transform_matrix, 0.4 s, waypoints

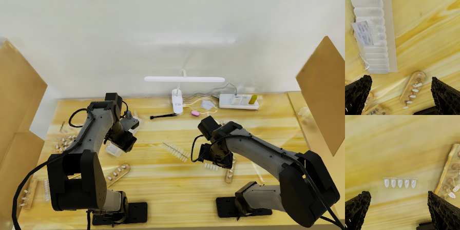R 165 -137 47, 0 0 -100, -33 -95 0, 79. L 246 229 91, 1 1 -100, -58 -82 -1, 82. Camera -104 35 828, 54 -2 -84, -5 -100 -1
right matrix: 0.945 -0.327 0.002 0.165 -0.327 -0.945 0.003 -0.137 0.001 -0.003 -1.000 0.047; gripper: 0.079
left matrix: 0.818 -0.576 0.010 0.246 -0.576 -0.818 0.005 0.229 0.005 -0.010 -1.000 0.091; gripper: 0.082

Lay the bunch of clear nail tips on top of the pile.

right matrix: 0.939 -0.343 -0.017 0.162 -0.343 -0.939 -0.003 -0.135 -0.015 0.009 -1.000 0.043; gripper: 0.080
left matrix: 0.806 -0.592 -0.016 0.231 -0.592 -0.806 0.003 0.232 -0.014 0.007 -1.000 0.092
